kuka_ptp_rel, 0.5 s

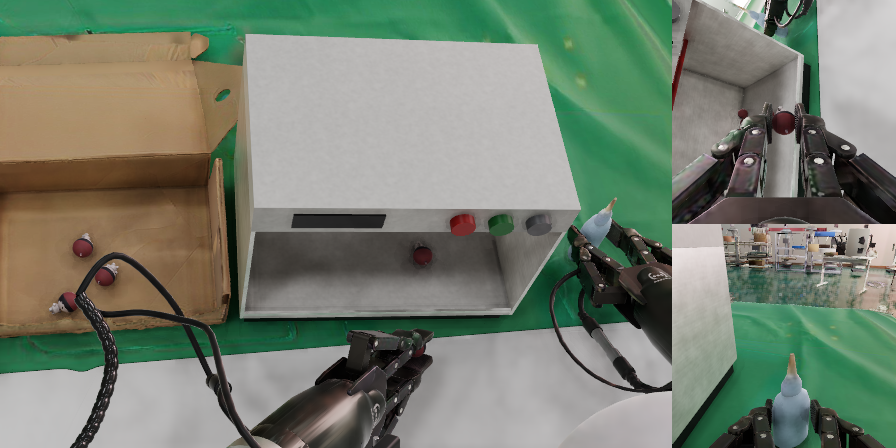R joints 31 17 -96 53 141 -19 -39, 519 -265 41, 88 17 -45, 19 -98 1, 40. L joints -31 -41 150 -95 -92 -10 39, 349 -21 117, 63 -64 -44, -62 -7 -78, 19. Camera -3 193 886, 53 -17 -83, -8 -99 14

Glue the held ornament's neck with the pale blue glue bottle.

R: PTP_REL {A1 -0.28, A2 0.31, A3 -0.22, A4 0.22, A5 -0.02, A6 0.05, A7 0.40}
R: GRIP(65.4)
L: GRIP(5.8)
